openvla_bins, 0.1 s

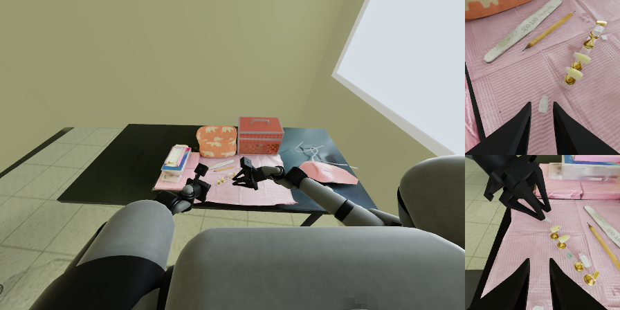R 11 116 639, -89 32 32, 0 -72 69, 21. L -117 139 670, 35 -1 94, 88 33 -33, 24. Base. Camera 600, 0 -70 -72

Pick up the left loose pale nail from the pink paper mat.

128 128 128 128 128 128 62 129 129 129 127 129 128 71 128 128 128
